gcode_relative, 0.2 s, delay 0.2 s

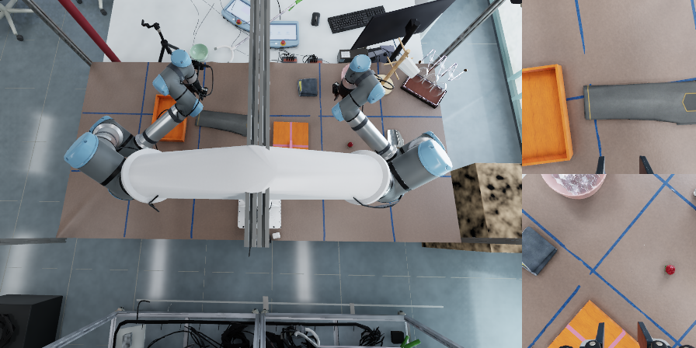R 514 -419 341, 0 1 -100, -77 -64 0, 39. L 535 325 341, 0 0 -100, -17 -99 0, 40. Camera -175 -30 1576, 23 1 -97, 1 -100 -1

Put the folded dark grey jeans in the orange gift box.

T1 G91 G1 X0.0 Y0.0 Z0.0 A0.0 B0.0 C0.0 S39.7
T2 G91 G1 X2.5 Y0.7 Z-6.8 A0.0 B0.0 C0.0 S39.2
